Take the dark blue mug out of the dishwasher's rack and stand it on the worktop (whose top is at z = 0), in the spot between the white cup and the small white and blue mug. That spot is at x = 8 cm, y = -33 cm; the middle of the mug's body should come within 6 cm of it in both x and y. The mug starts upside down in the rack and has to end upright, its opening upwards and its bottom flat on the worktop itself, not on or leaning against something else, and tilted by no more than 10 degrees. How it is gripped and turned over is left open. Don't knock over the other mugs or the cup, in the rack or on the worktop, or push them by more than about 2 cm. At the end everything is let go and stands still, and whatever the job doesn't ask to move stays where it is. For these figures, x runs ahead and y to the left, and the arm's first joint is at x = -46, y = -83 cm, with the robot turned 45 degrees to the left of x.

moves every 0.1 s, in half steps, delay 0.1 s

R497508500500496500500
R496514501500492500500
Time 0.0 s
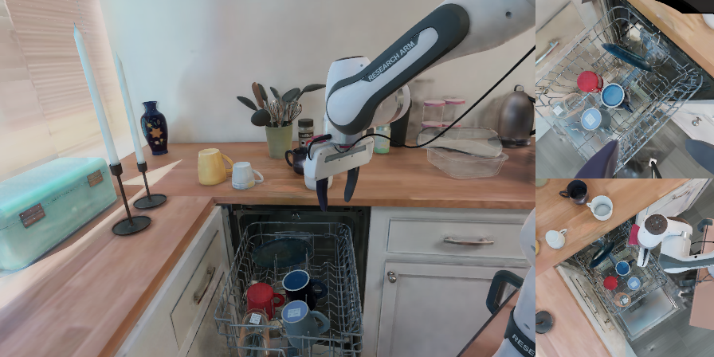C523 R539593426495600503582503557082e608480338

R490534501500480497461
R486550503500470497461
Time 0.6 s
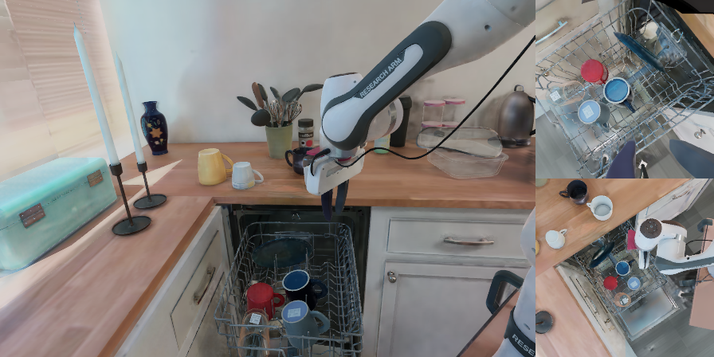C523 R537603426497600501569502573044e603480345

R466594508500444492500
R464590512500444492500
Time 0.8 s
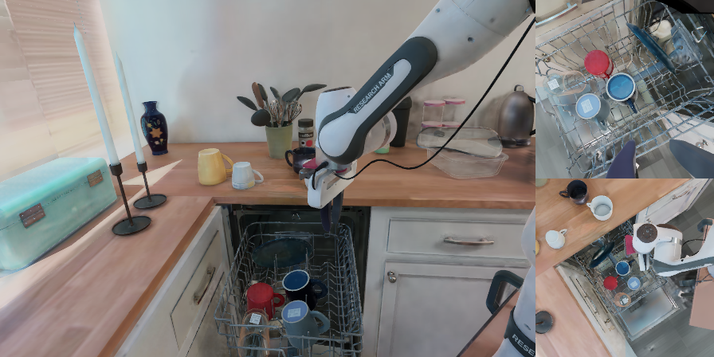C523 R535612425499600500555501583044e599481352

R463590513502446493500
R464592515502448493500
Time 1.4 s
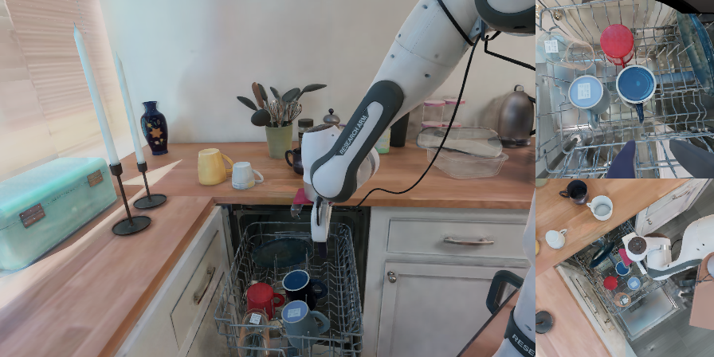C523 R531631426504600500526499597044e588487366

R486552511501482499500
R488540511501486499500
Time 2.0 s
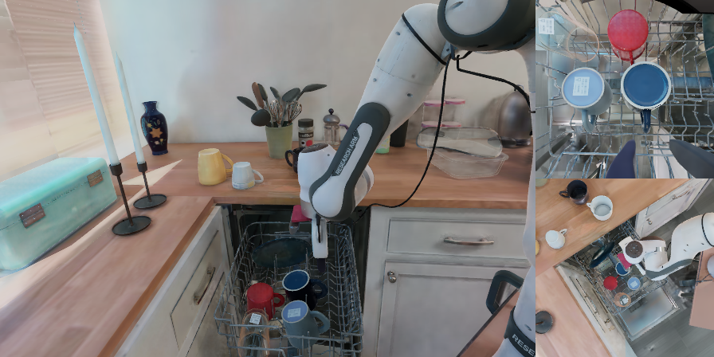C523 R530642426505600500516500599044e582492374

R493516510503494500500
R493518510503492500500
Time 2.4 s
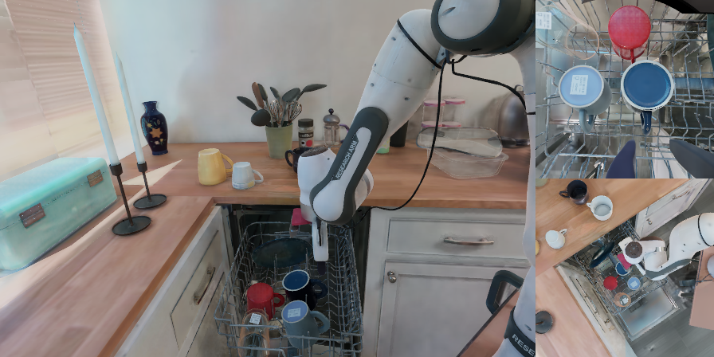C523 R530644426505600500514500599044e582493375

R494508508
R493502510
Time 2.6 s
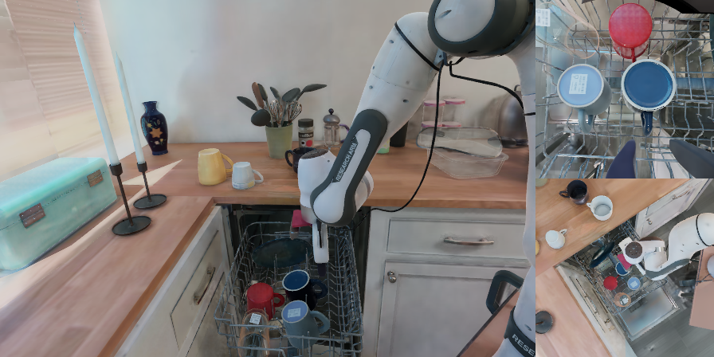C523 R530646426505600499514500599044e581493376

R493500510
R494498508
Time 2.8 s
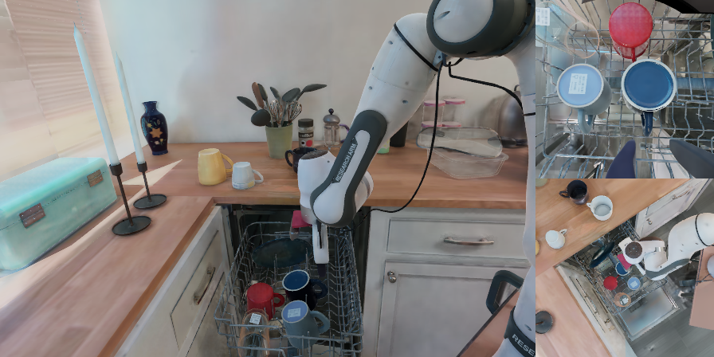C523 R530646426505600499514500599044e581494376

R494500508
R494500508
R494500508
R494500508
R494500508
R494500506
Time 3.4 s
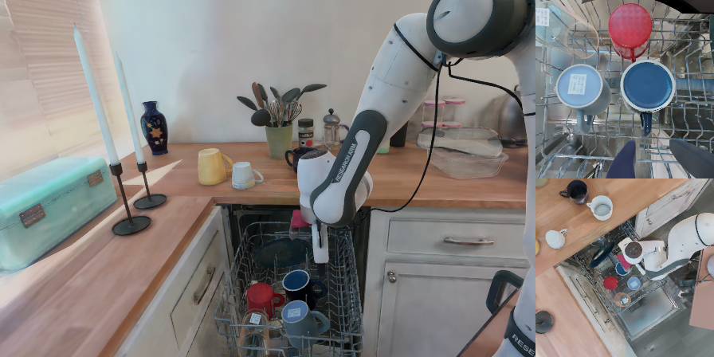C523 R530646427505600500513499599044e581494376

R497500503
hold
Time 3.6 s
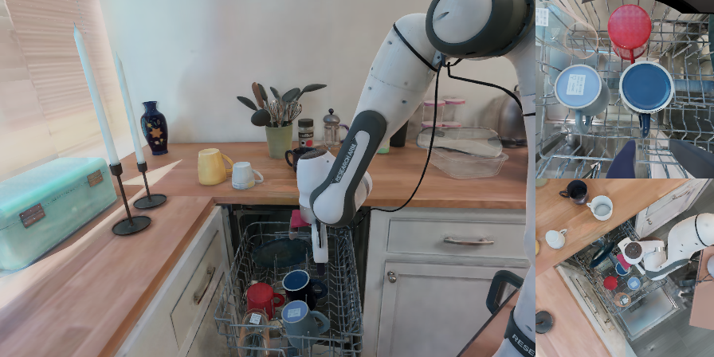C523 R530646427505600501512499599044e581494376

hold
hold
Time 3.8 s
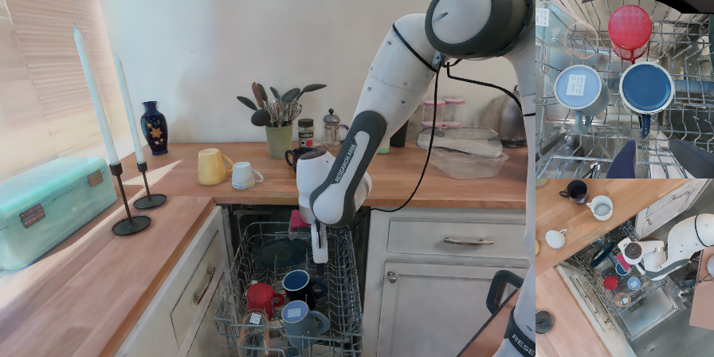C523 R529646428505600501512498599044e580494376

hold
R500508500
R501514501
R503534500
R503550500
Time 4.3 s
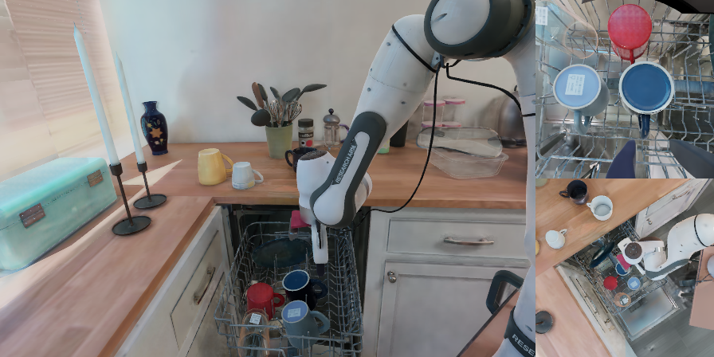C523 R530646428505600501511498599044e580494377

R504568502501500499500
R501576501
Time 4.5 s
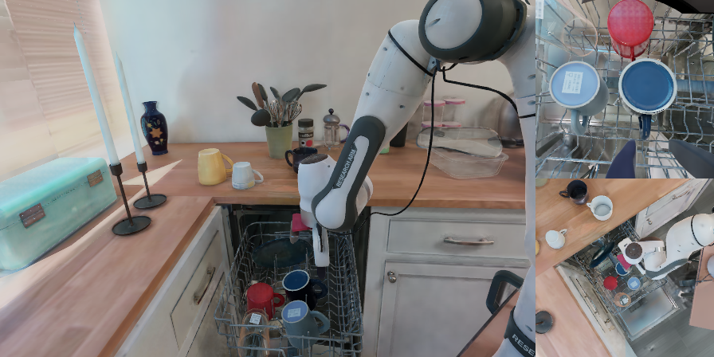C523 R530650428505600501510498599044e579496379

R499564501
R499556501
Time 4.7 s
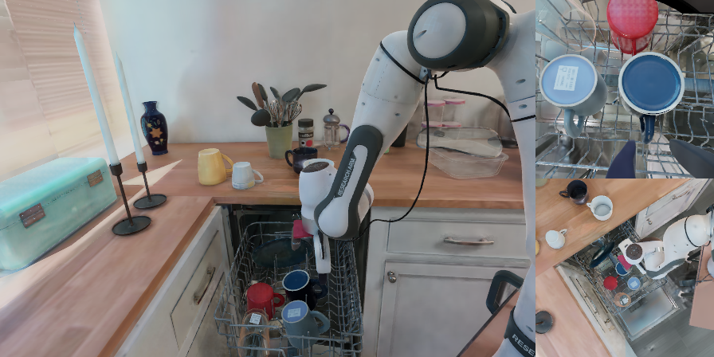C523 R531656428506600502509498600044e575499382

R497546503
R497536503
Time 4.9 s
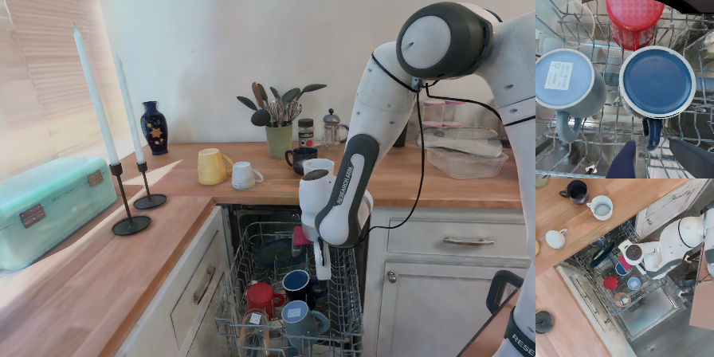C523 R531660428506600501509498600044e574502384

R497530503
R499524501501504501500
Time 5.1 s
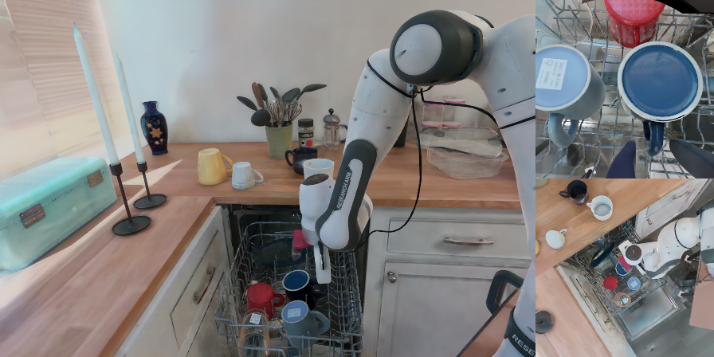C523 R531663428506600501509498600044e572504385

R499522501
R500520500
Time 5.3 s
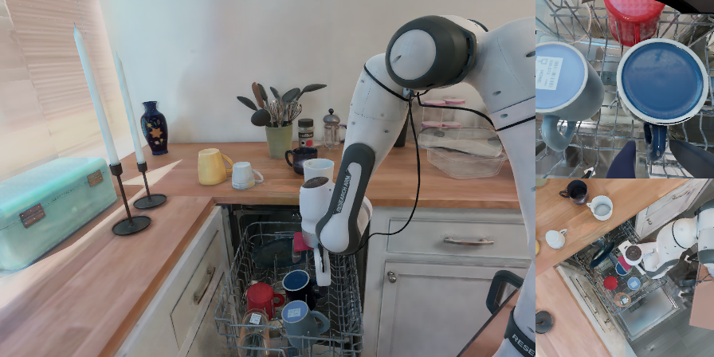C523 R531664428505600502509498600044e571505386

R499518499
R499514499
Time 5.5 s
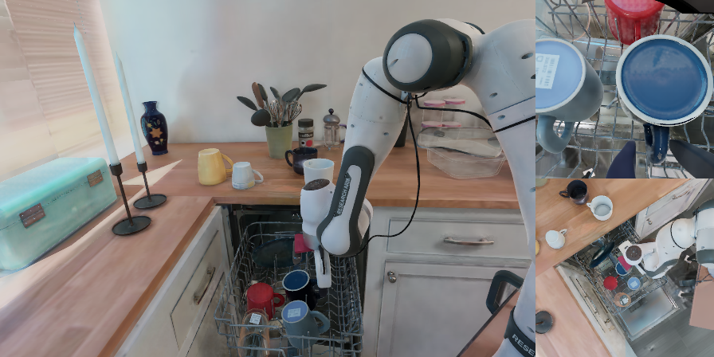C523 R531666428505600502509498600044e571506387

R497514500
R497508500
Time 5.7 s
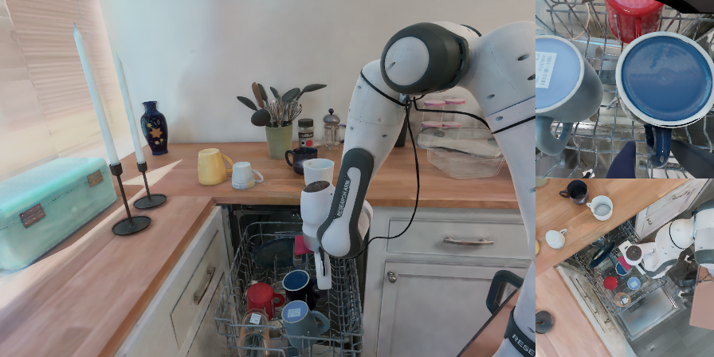C523 R531667428505600502509498600044e570507387

R497504500
R499502499501504499460
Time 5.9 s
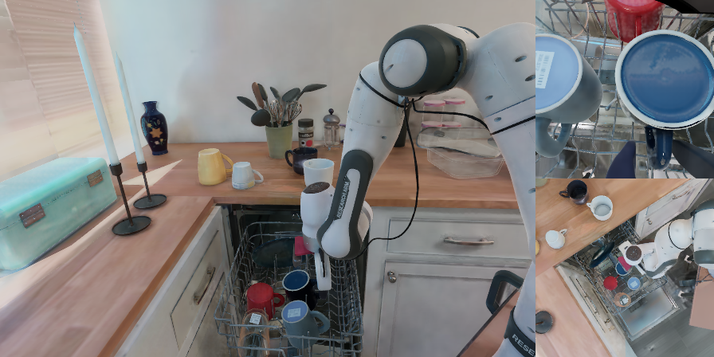C523 R531668428505600502508498600044e570507388

R499500499501504499460
R497498497501504499470
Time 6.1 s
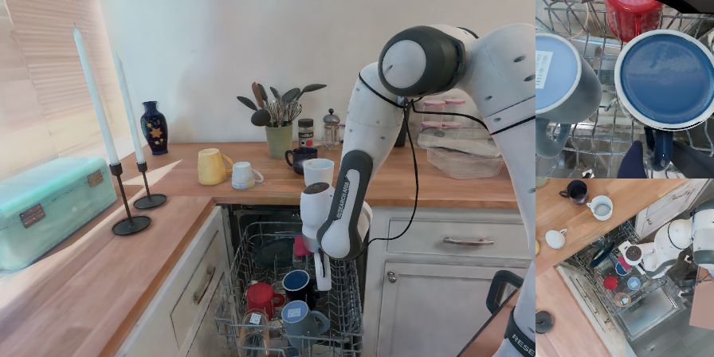C523 R531668429505600502508498600021e570508388

R497498497500504500489
R499498496500506500489
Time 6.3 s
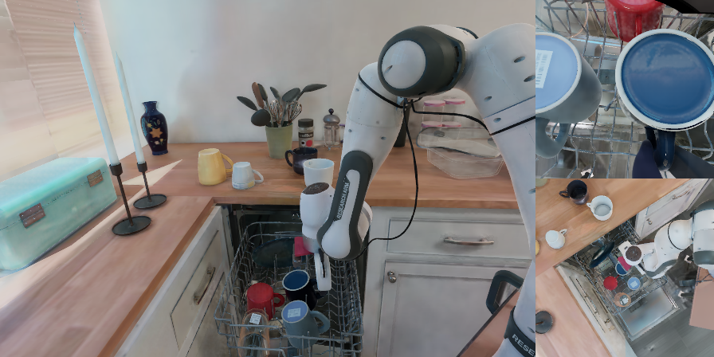C523 R531668429506600502508497600011e569508388

R499498496500506500489
R499498496
R499498496
R499498496
R499498496
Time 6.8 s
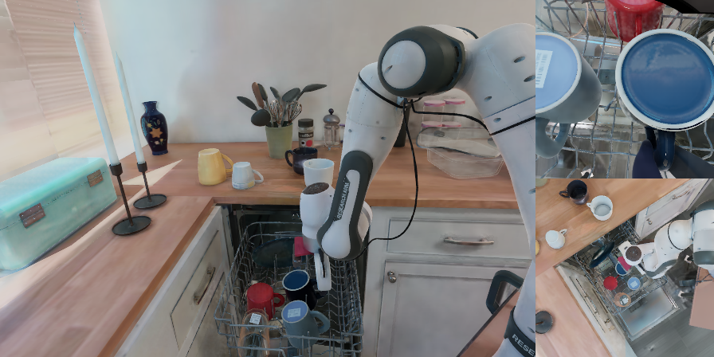C523 R531668429506600502508497600011e569508388

R499498496
R499498496
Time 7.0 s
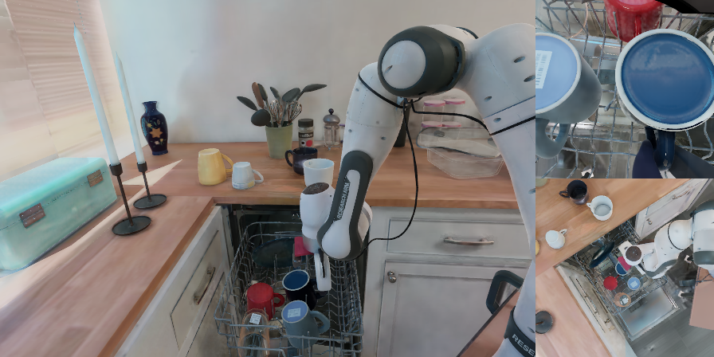C523 R531668429506600502508497600011e569508388

R499498496
R499498496
R499492496
R499484496
R499460496
R499434496
R497392497
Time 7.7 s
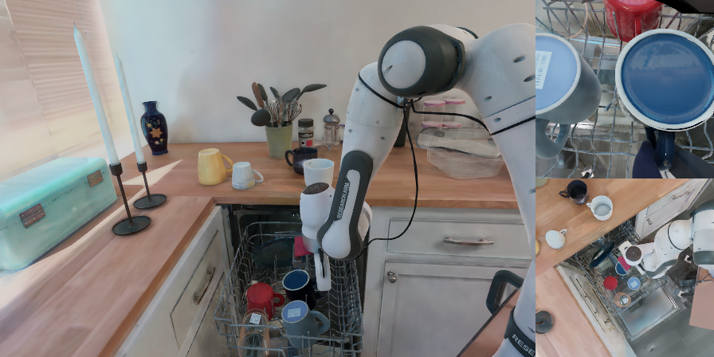C523 R531668429506600502509497600011e569507387

R500352497
R500322503503498497490
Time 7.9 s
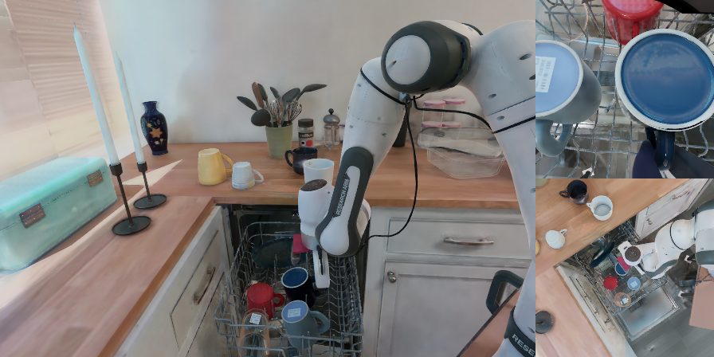C523 R530664429507600502509497600011e571505386

R504350499
R509350497504492496490
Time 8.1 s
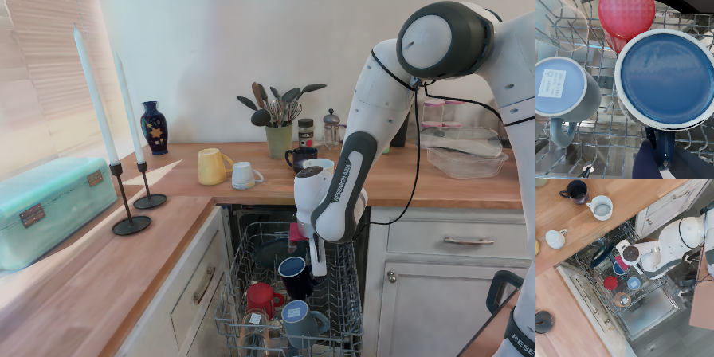C523 R529654431508600504509495599011e575499381

R508356503507484487490
R502352517512476480490
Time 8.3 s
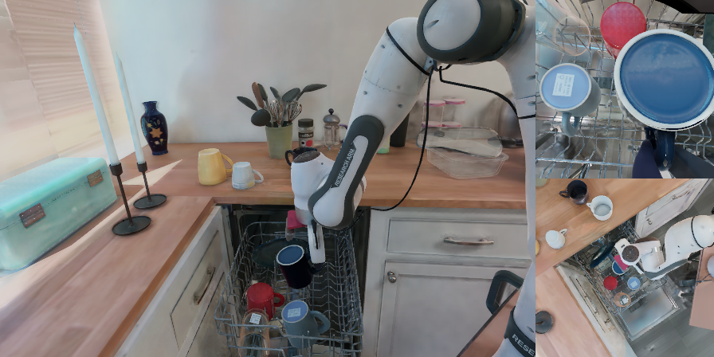C523 R529644431509599506507494600011e579494376

R494344531519468474490
R484340541523464469490
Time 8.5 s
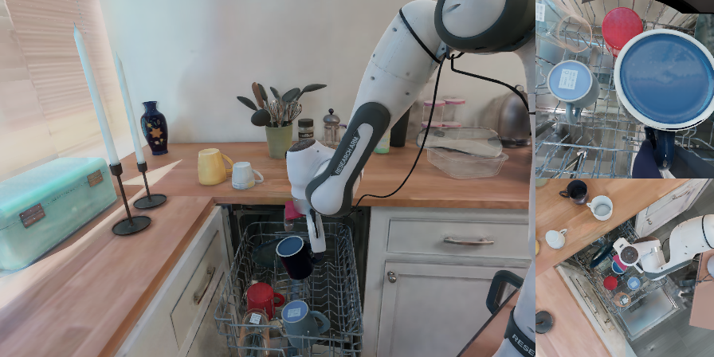C523 R529636433514599509502490600011e582491372

R478340546525462468490
R476344548523462467490
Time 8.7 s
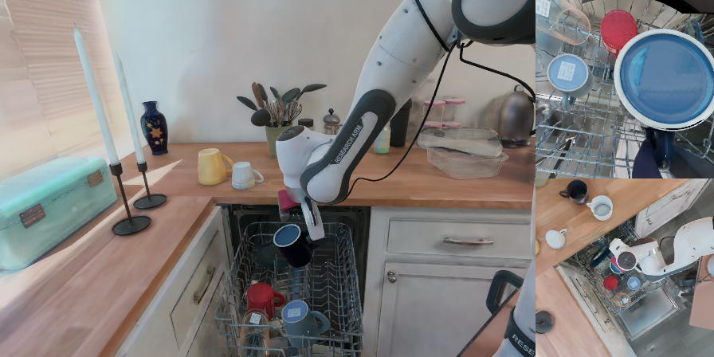C523 R527625437521596517492484598011e584489367

R478346549525462465490
R479348550523460464490
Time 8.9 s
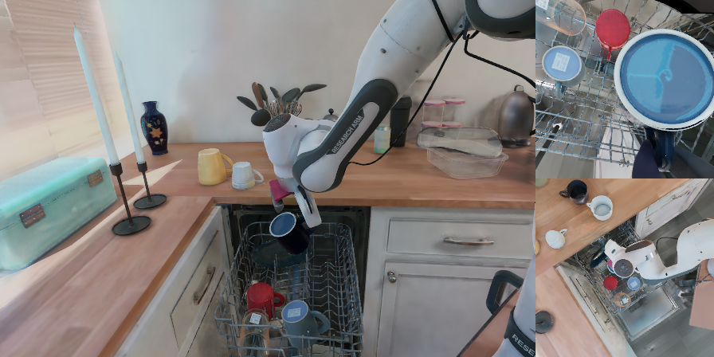C523 R525613441528592528479478595011e584487364

R481350552523460464490
R481352552523460464490
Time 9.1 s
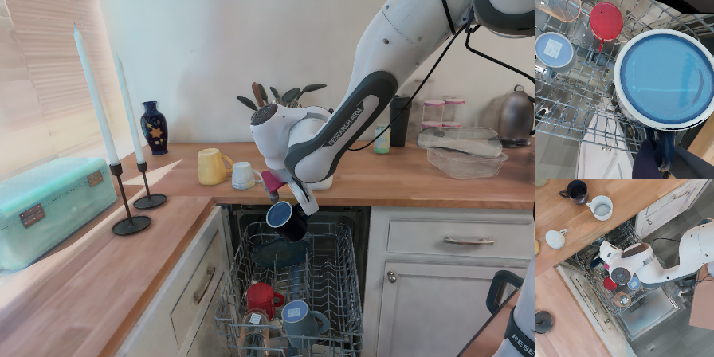C523 R523606445532588535470475592011e585487362

R480362555523462464490
R482372556522462462490
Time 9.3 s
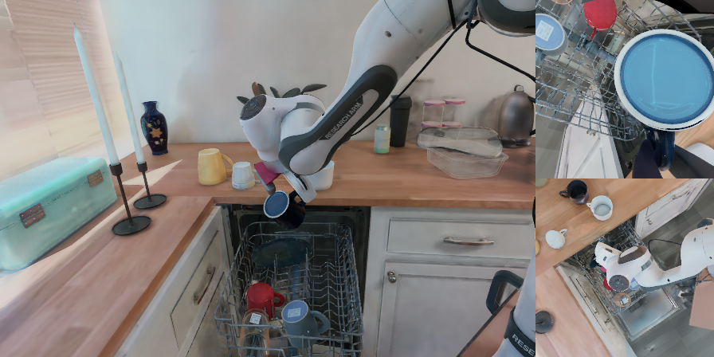C523 R521596449535583544459472587011e584486361

R480392560522462462490
R480408566522462462490
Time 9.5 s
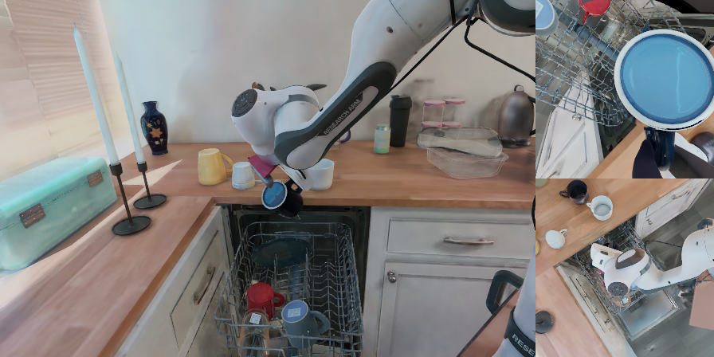C523 R518586455538575555446470578011e584486360

R477424569523464461490
R476436573522464459490
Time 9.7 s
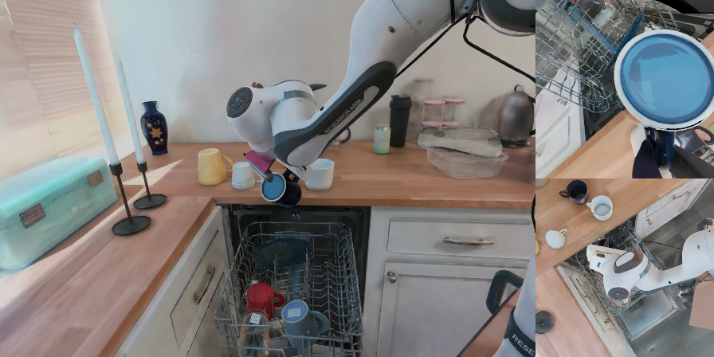C523 R517582458538569562438469572011e584486360

R473442576522464459490
R470444579522464459490
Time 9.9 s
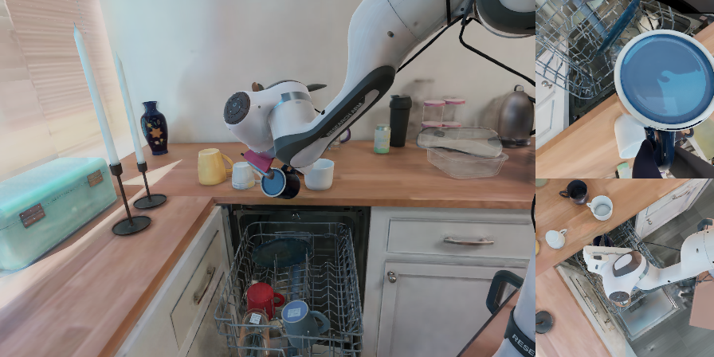C523 R515578464537561570429470564011e583487361

R473448581522466459490
R476450584523466458490
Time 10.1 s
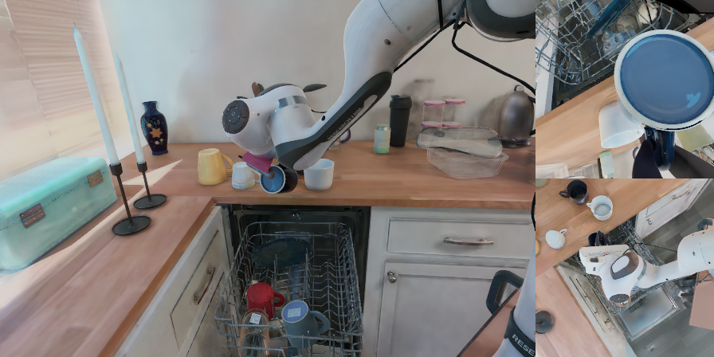C523 R513575469535553577421473555011e581488363

R480462592523466458490
R484474596523466461490
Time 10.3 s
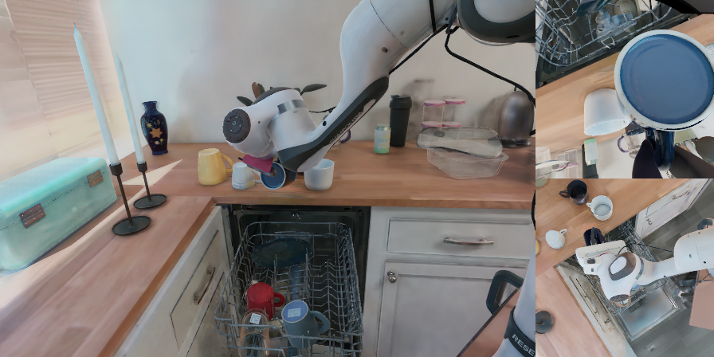C523 R511573475533545583414478546011e579489364

R488490600522466462490
R492502602522466462490
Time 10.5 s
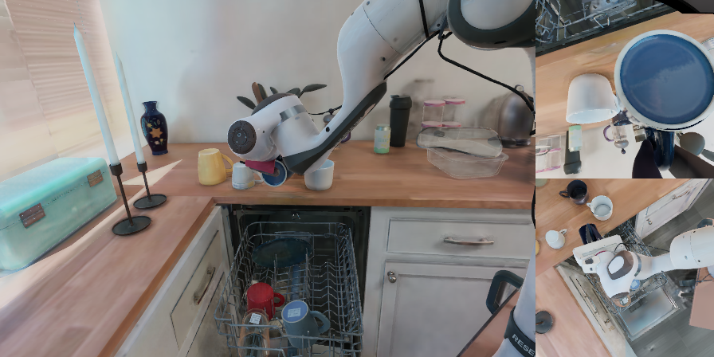C523 R510572482528536589408483536011e578490367

R497500578515478472490
R499508571513482476490
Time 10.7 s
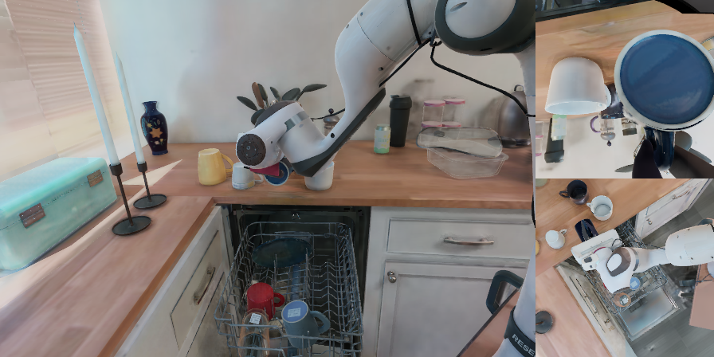C523 R509573488523528593404490527011e576492369

R497510566512484480490
R497504555509488486490
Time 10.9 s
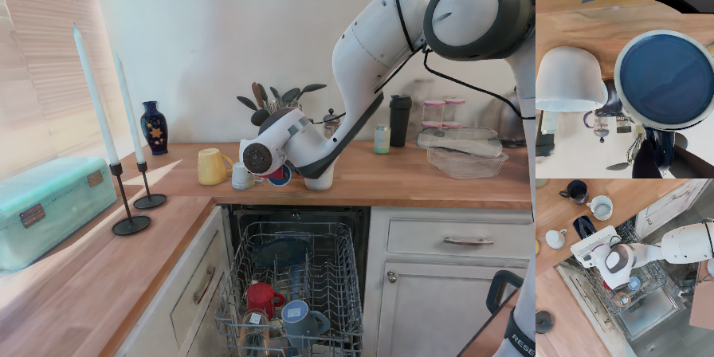C523 R509575493519523595402496520011e574494372

R502514548507492490490
R503516541506496494490
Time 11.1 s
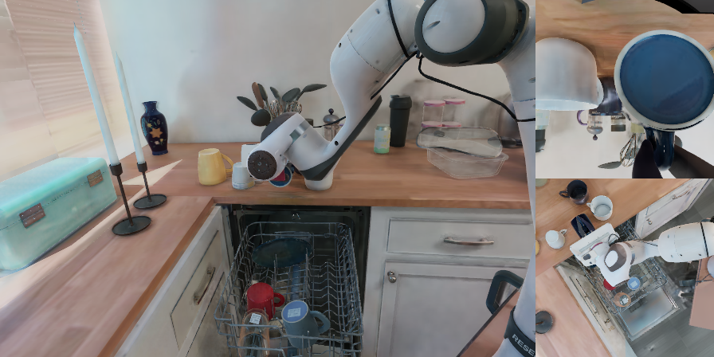C523 R509577496517522596402498518011e573496373

R504512533504498496490
R504512527
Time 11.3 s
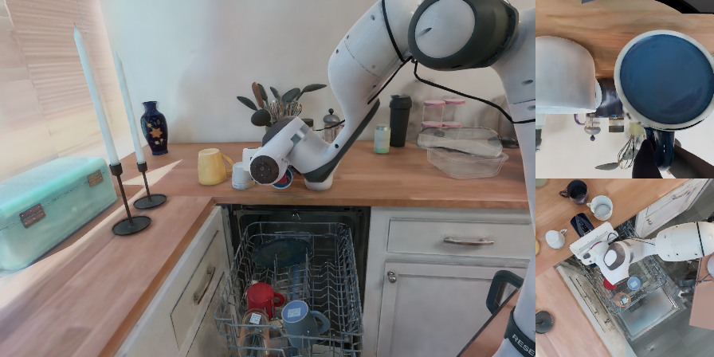C523 R509580497516521597401499517011e572497375

R504508524
R505504523
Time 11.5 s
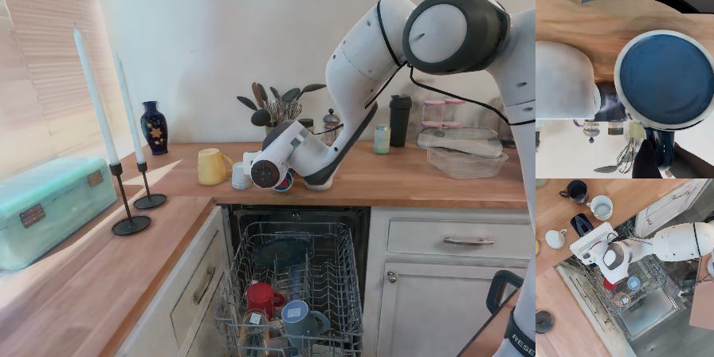C523 R508582498516520597401500516011e571498376

R507500521
R507498519
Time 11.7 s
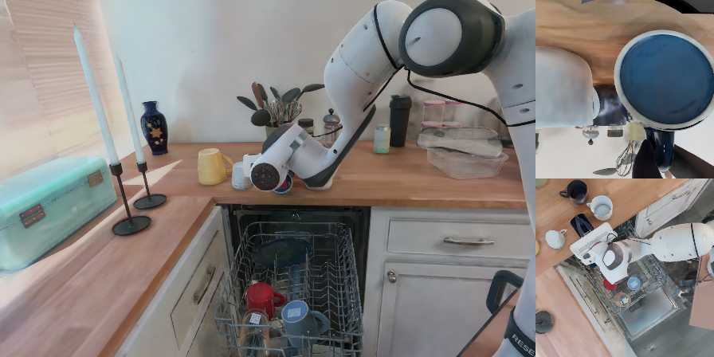C523 R508584499516520597401500516011e570499377

R508500517
R508504517
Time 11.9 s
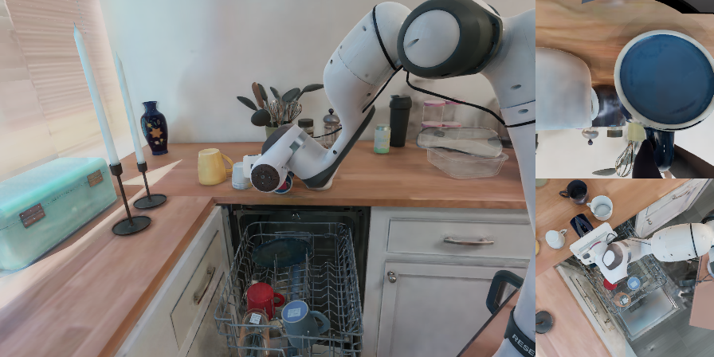C523 R508584499516520597401500516011e570499377

R510506516
R510510516
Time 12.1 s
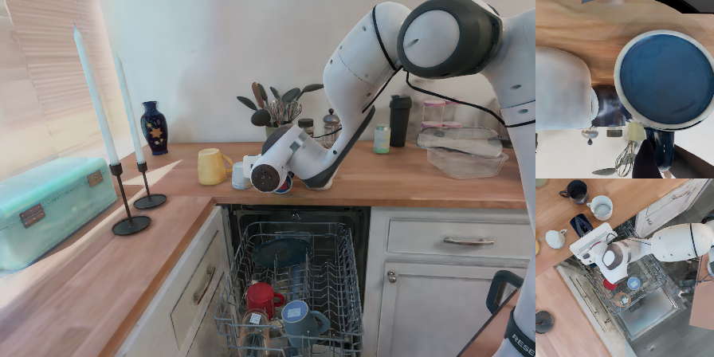C523 R508584499515520597401500516011e570499377

R510510516
R510510516
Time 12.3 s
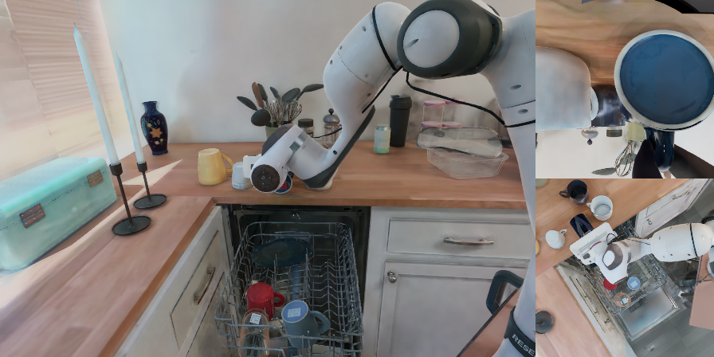C523 R508584499515520597401500516011e570499377

R510510516
R510510516
R510510516
R510510513
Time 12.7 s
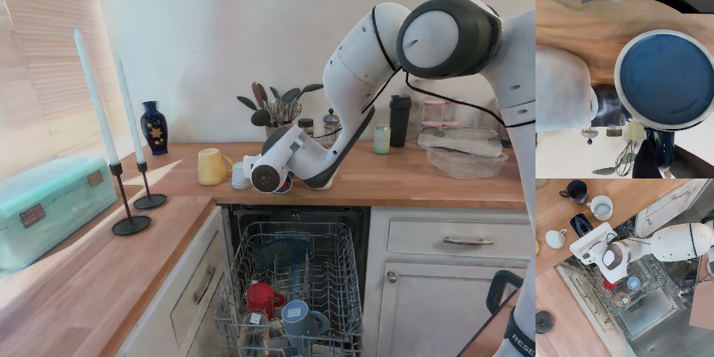C523 R508584499515519597401500516011e570500377

R508510511
R507510507
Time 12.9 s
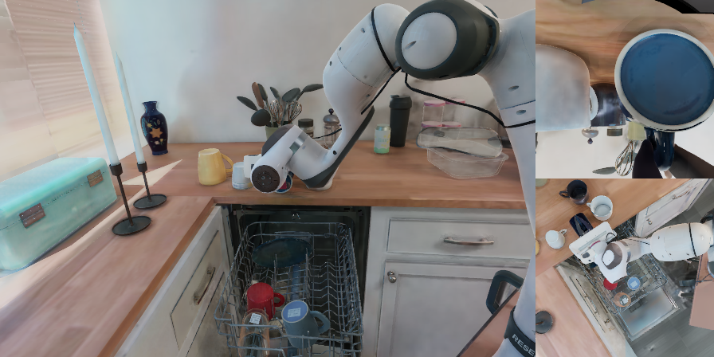C523 R508584500516519597401499516011e570500378

R506510503
R506510500
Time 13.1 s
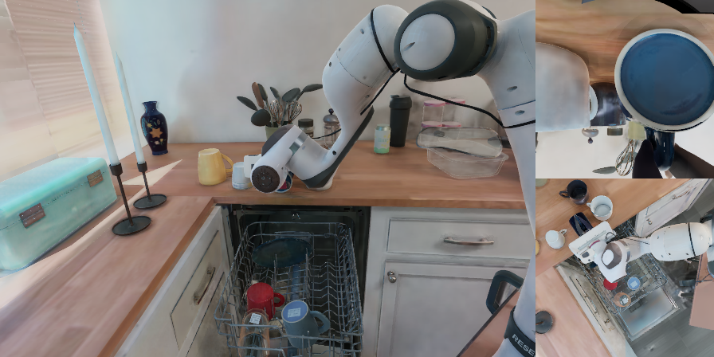C523 R508584501516518597401499516011e570500378

R506510500
R503506500499500499516
R501500499499500499516
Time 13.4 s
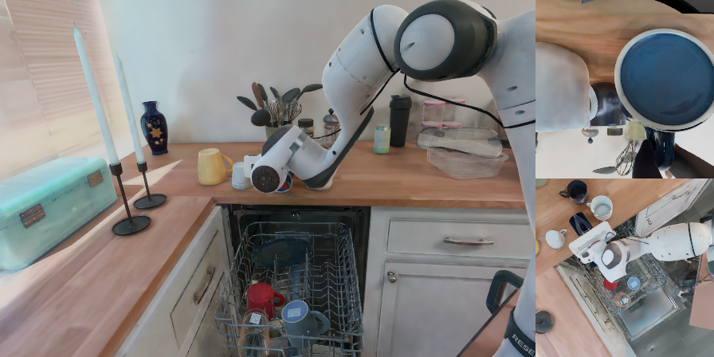C523 R508584501516518597401499516013e569500378

R500500500499500499513
R499494499
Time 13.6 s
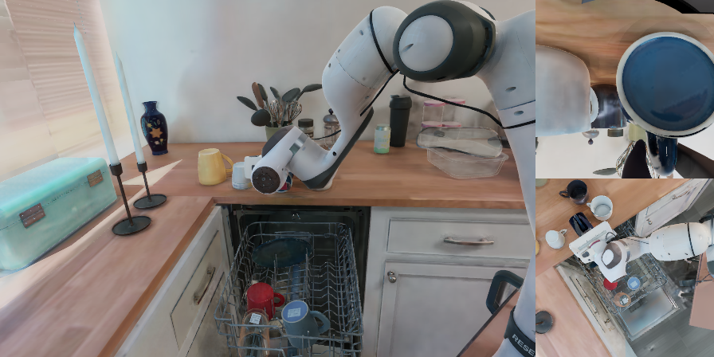C523 R509586501516519597401500517026e569501378

R497488497494500500500
R497486494490500501500
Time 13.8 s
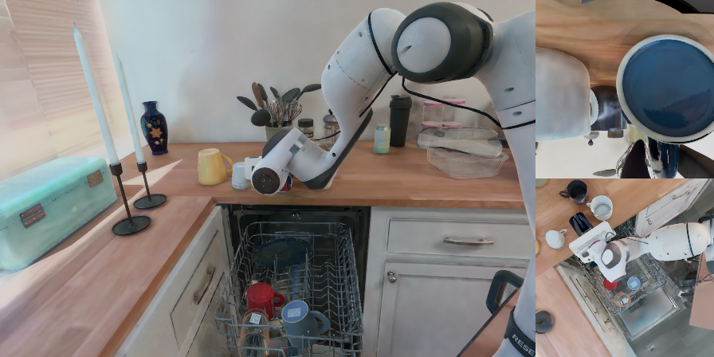C523 R509586502516519597401500517026e569501379

R497484491479502504500
R499486490466504505500
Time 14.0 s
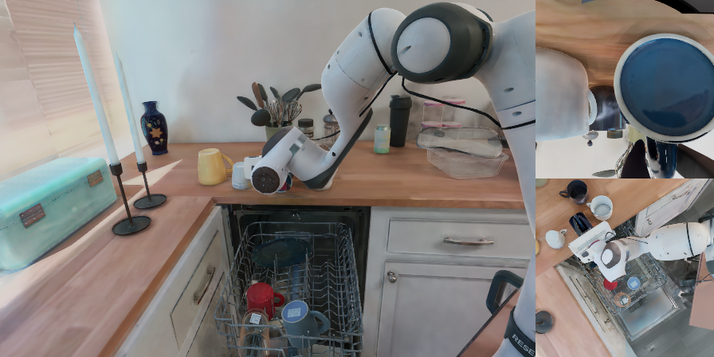C523 R508586502516520597401499516026e569501379

R502482487453504506500
R502476484446502507500
